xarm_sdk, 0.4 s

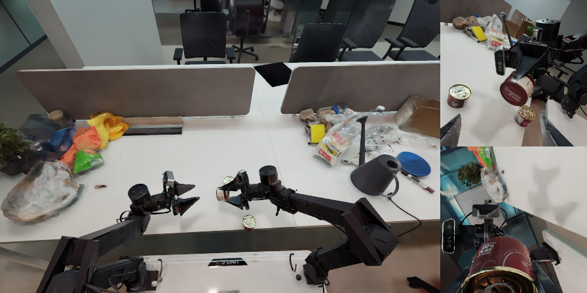R 244 4 158, 8 96 -27, -38 -23 -90, 52. L 244 113 177, 30 -95 -5, -86 -29 42, 71. Camera -98 33 835, 65 -3 -76, -3 -100 1
right.set_servo_cartesian([243.7, 3.7, 157.8, -107.0, 20.2, -10.5])
right.set_gripper_position(503)
left.set_servo_cartesian([243.6, 113.4, 176.6, 96.5, -64.7, 11.5])
left.set_gripper_position(685)

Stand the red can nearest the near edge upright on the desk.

right.set_servo_cartesian([248.3, -2.6, 180.4, -90.8, 31.2, 0.7])
right.set_gripper_position(103)
left.set_servo_cartesian([242.8, 57.1, 180.2, 90.4, -59.3, 0.5])
left.set_gripper_position(681)
